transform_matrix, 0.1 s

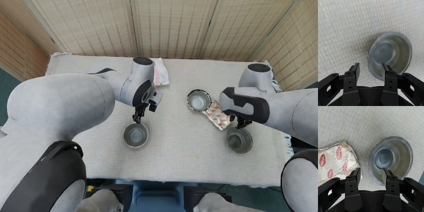R 388 -365 99, -31 -12 -94, -87 -36 33, 40. L 399 103 100, -32 10 -94, -90 28 33, 40. Camera 143 7 875, 38 1 -92, 3 -100 1
right matrix: 0.382 -0.871 -0.310 0.388 -0.924 -0.362 -0.122 -0.365 -0.006 0.333 -0.943 0.099; gripper: 0.040
left matrix: -0.299 -0.899 -0.319 0.399 -0.954 0.282 0.099 0.103 0.001 0.334 -0.943 0.100; gripper: 0.040

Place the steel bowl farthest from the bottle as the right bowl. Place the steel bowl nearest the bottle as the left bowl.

left matrix: -0.298 -0.901 -0.316 0.400 -0.955 0.280 0.101 0.103 -0.003 0.332 -0.943 0.098
